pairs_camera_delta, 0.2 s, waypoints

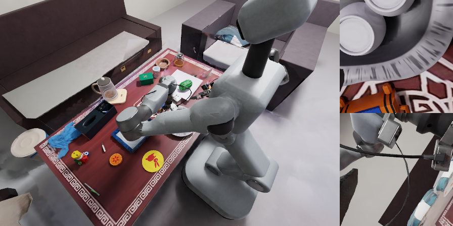R 168 -112 989, -83 22 -52, -47 22 85, 88. L -13 2 1092, -4 54 84, -72 57 -40, 96. Camera 1035, 0 -56 -83

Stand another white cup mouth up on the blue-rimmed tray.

R: position x=+5 y=-3 z=-12 rotation rx=+0.1 ry=-0.2 rz=+0.1 grip=+1 | L: position x=+13 y=-7 z=+4 rotation rx=-0.5 ry=+1.9 rz=+2.5 grip=+1
